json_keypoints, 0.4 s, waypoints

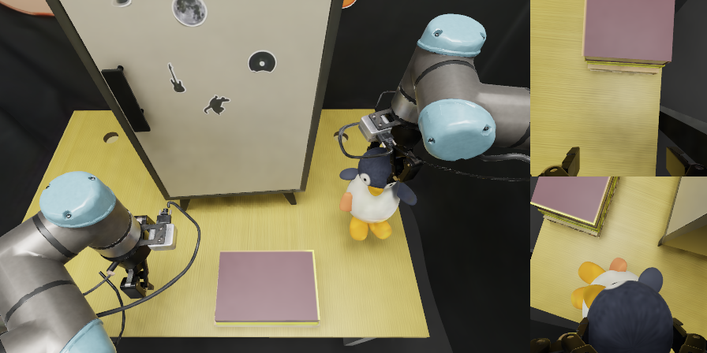R 464 -248 339, 0 0 -100, 95 33 0, 78. L 268 244 243, 0 0 -100, -100 -7 0, 88. Camera 79 -6 902, 53 2 -85, 1 -100 -1
{"right": {"points": [464.0, -248.5, 459.2, 418.1, -263.9, 339.0, 510.8, -232.0, 339.4]}, "left": {"points": [267.9, 244.2, 363.3, 214.2, 240.5, 243.3, 321.6, 247.7, 243.3]}}

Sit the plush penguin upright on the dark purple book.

{"right": {"points": [391.5, -95.3, 454.4, 364.7, -104.3, 334.3, 419.1, -85.2, 334.6]}, "left": {"points": [267.9, 245.0, 363.5, 214.1, 240.9, 243.6, 321.2, 248.1, 243.3]}}
